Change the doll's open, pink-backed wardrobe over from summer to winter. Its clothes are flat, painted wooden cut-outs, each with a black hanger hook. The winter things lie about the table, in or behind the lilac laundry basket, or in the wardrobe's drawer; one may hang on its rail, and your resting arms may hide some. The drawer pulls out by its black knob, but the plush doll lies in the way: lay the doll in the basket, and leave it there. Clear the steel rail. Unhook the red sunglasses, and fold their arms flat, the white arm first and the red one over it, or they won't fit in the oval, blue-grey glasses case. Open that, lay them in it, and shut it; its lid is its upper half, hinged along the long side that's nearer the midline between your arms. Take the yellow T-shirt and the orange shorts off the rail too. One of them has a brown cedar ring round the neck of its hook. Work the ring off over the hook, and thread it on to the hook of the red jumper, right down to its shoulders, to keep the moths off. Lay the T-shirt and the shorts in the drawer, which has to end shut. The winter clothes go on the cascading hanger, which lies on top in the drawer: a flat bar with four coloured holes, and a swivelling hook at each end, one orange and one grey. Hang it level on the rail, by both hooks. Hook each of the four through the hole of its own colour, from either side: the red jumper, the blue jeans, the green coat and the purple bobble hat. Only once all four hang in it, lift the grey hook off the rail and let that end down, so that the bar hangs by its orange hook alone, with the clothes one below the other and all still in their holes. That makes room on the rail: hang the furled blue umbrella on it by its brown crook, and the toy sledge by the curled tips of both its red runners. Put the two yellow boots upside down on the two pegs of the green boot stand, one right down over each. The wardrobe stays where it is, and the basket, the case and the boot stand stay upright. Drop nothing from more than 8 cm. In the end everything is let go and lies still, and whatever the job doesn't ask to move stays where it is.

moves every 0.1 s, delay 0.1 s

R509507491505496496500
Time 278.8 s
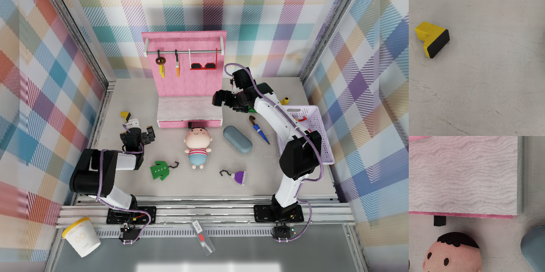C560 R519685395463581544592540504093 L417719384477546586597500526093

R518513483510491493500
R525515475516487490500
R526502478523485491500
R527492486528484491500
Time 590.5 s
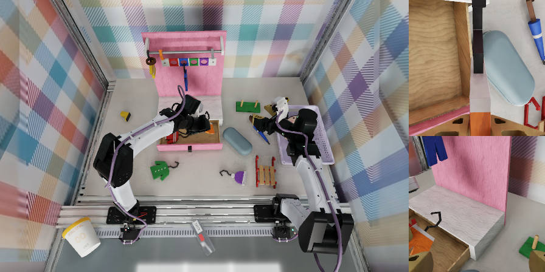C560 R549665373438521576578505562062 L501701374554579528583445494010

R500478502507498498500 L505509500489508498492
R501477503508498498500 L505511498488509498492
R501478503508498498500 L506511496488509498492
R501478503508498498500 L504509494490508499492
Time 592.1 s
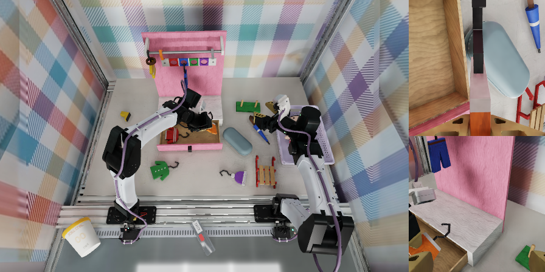C560 R549660372437518576577501564062 L503703376559579515581441494009

R500498502 L500505495496503501492
R500498502 L500505495497503501492
R500498502 L500505495497503501492
R500498502 L500506495497503501492
R500498502 L500506495497503501492
R500498502 L500506495497503501492
R500499502 L500506495496503501492
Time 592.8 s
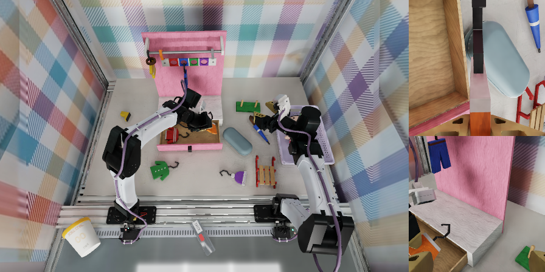C560 R549660373437518576577500564062 L503703376559580514581441494009

L500506495496503501492
L500505496497502500492
L500503496497502500492
L500503496
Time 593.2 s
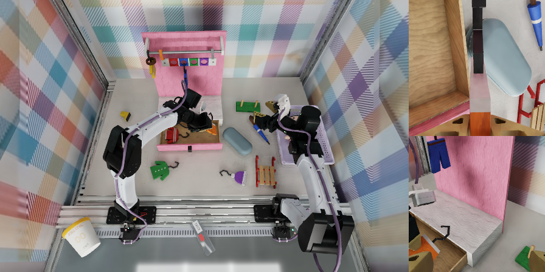C560 R549660373437518576577501564062 L503704376559580513581442494009

L500503497
L500503497
L500513497496501502492
L500523497495500503492
L500530497494500504492
L500532497493500504492
L500531498494500504492
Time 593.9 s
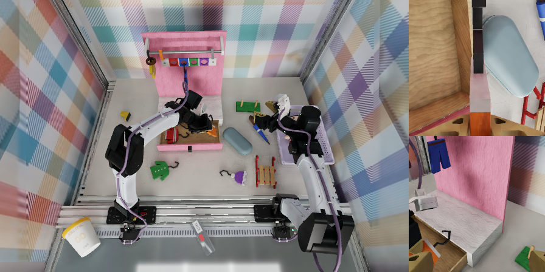C560 R549660373437518576577500564062 L503709375557582510582443496009

L500529498494500504492
L500522498496500503492
L500518498496500503492
L501516499497500502492
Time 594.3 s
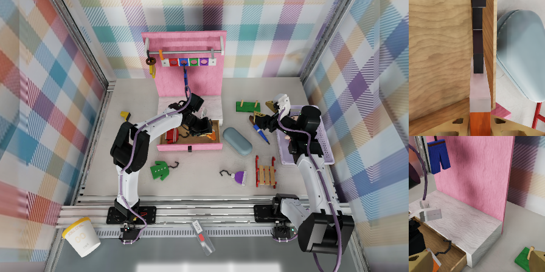C560 R549660373437518576577500564062 L503715375554584506584446499009

L501514499497500502492
L501514499497500502492
L501513499497500502492
L501511500
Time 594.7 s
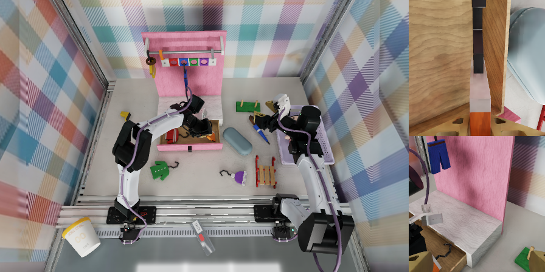C560 R549660373437518576577500564062 L503718375553585504585447500009

L502512500
L502512500498500502492
L502510501
L502509500
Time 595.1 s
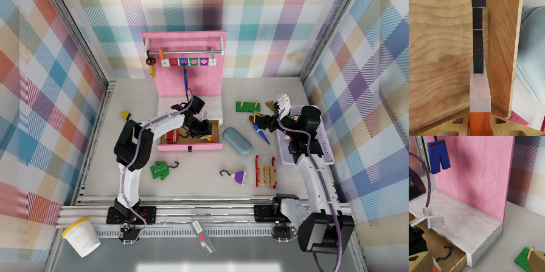C560 R549660373437518576577500564062 L503721375552585503585448501009

L502506501
L502504501
L502503501
L502503501
L502503501
L502504501
L502503501
L501503501
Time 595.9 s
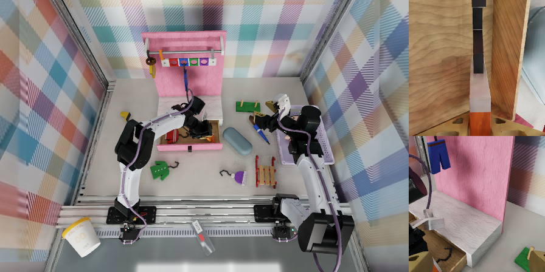C560 R549660373437518576577500564062 L503722375552585503585448501009

L501503500
L501503500
L501503500
L501503500
L501503500
L501503500
L500502501
hold
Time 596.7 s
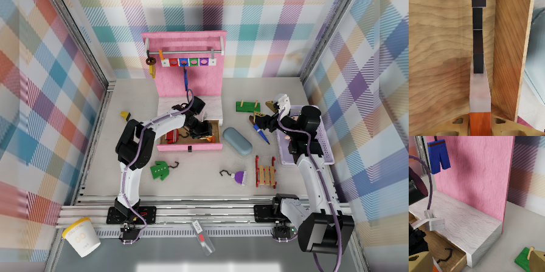C560 R549660373437518576577500564062 L503722375552586502586448501009

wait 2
L500500500500500500522
L500500500499500500522
L500500500499500500517
hold
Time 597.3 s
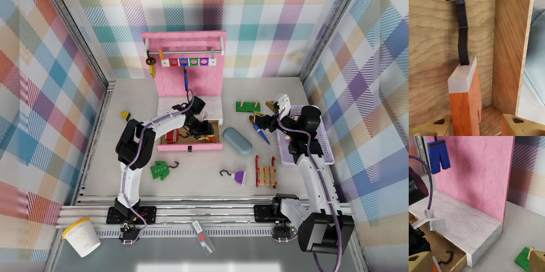C560 R549660373437518576577500564062 L503722376552586503586448501030

L500501497
L499502497
L495504497
L490506497
L486509496
L481511496498501500500
L477511495497502500500
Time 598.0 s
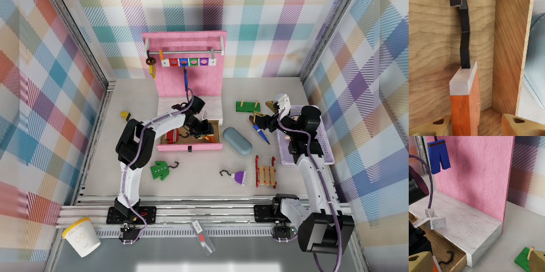C560 R549660373437518576577500564062 L501723376551586503586449502030

L477506494498502499500
L479500492498503498500
L479497490498503498500
L481477490499503498500
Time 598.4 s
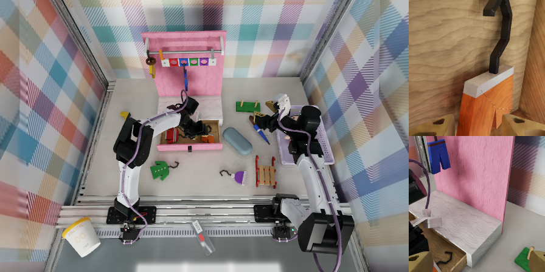C560 R549660373437518576577500564062 L495727377550587502586450503030

L480459489500503498500
L481442488502505499500
L483430489504507500500
L487443490508513502500
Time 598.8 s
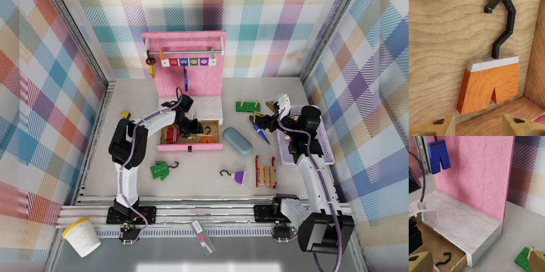C560 R549660373437518576577500564062 L490720377549587501587451502030

L486463487510518506500
L484484484510520510500
L483493484512522513500
L485491488514523513500
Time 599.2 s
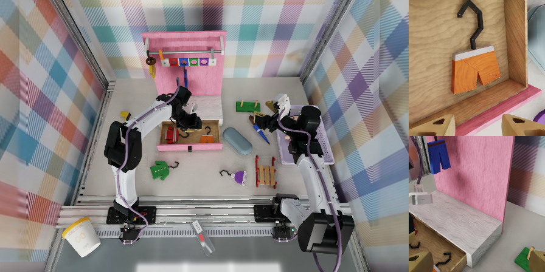C560 R549660373437518576577500564062 L488711377546589503588455485030

L486488490516524512500
L487486490516525511494
L486483490516526510494
L484482489515526510500
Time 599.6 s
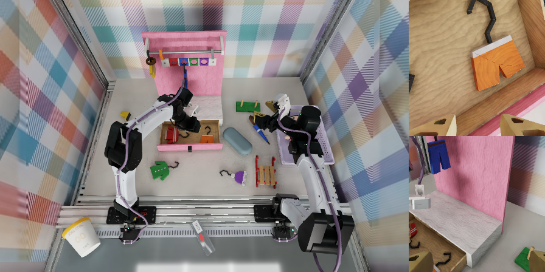C560 R549660373437518576577500564062 L485712377537592506586468461027

L483483488515527510500
L483484487514527510500
L483487485513528510500
L483490484511528511500
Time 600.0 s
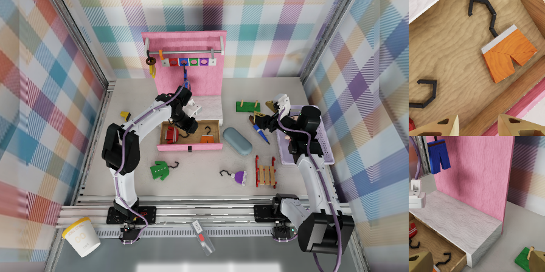C560 R549660373437518576577500564062 L481709378532594513574484435025

L482493484510528512500
L482494486510528512500
L482495487510528512500
L483495489509528513500
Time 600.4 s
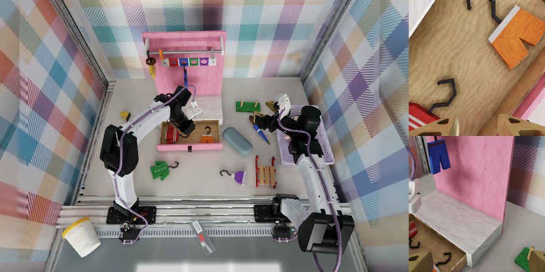C560 R549660373437518576577500564062 L479709378527595515559496419025

L483496491508527514500
L484498495507527514500
L485499499506527515500
L486503502504528516500
